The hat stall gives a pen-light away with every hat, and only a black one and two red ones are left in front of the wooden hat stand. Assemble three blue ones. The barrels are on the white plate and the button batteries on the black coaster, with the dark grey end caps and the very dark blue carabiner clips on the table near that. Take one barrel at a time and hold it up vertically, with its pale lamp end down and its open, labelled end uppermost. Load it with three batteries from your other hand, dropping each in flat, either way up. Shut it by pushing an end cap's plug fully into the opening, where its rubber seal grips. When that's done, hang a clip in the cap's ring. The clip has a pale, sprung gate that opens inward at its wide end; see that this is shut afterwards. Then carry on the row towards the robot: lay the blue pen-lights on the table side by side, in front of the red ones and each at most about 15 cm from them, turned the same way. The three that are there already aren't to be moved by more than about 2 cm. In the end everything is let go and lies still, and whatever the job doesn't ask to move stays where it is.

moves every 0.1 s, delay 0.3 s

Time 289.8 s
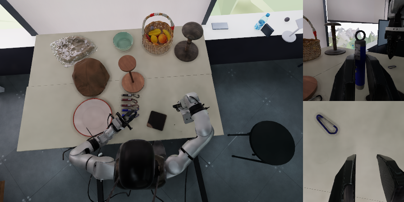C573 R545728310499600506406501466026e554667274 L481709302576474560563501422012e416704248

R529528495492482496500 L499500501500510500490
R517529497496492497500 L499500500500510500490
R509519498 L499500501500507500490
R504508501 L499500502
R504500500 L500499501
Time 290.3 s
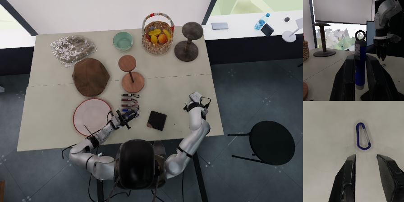C573 R560739312504600494433499426026e550669278 L481709302584474547549501413012e416703250

R504501499
R504501498
R504501498
R503501498
R502500499
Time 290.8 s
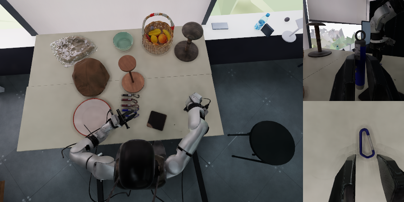C573 R560741313505600495433499425026e550671279 L481709302585474545547500412012e416703251

hold
hold
hold
hold
R502504498
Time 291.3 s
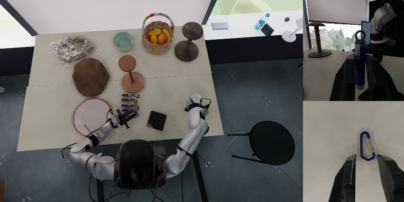C573 R561741313506600495433500426026e550671279 L481709302586474545546501411012e416702251

R504506496500499500500
R505508496500498500500
R504507496
R503507496500497500500
R502507497
R501508498
R500506500
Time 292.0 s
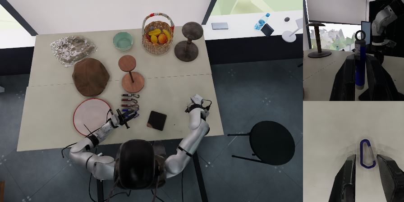C573 R563744311505600495434499425026e551672278 L481709302586474545546501411012e416702251

R499502501
hold
hold
hold
R499501500500499501474
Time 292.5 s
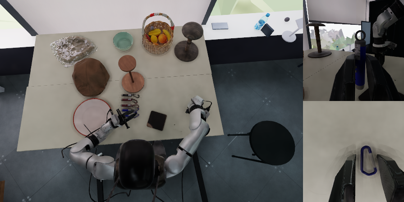C573 R563746311505600495435499424026e551673278 L481709302586474545546501411012e416702251

R499501500500500501474
R500501501500500500486
R500501500500500500489
R500501500500500500489
R500501499500500500489
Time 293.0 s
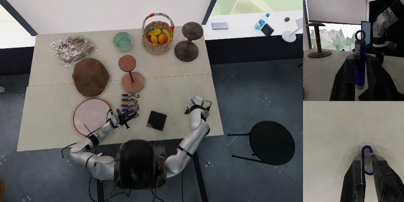C573 R563746311505600495435499424011e551673278 L481709302586474545546501411012e416702251

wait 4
R496482499500502500490
R492463498501504501490
R475456494505520502490
R459464489509533504490
R445471484510542506490
